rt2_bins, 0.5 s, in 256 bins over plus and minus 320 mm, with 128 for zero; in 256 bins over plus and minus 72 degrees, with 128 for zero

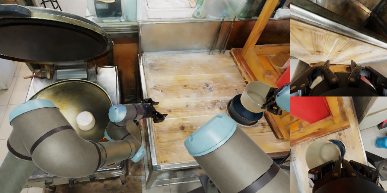R 270 -674 238, 17 -6 -98, -91 37 -18, 4. L 448 -249 75, 21 -81 -54, 97 25 0, 80. Camera 6 1 940, 52 -17 -83, -25 -97 5

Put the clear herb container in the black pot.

0 128 128 86 128 128 128 255 128 128 128 128 128 128 23
